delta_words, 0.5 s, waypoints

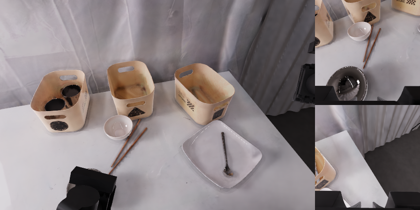R 428 445 455, 20 67 71, 96 1 -27, 21. L -159 586 216, 5 55 83, 97 18 -18, 38. Camera 703, 0 72 70, 100 0 0

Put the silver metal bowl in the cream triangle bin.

R right 0 open 1 L left 3 down 4 tipleft 1 open 1
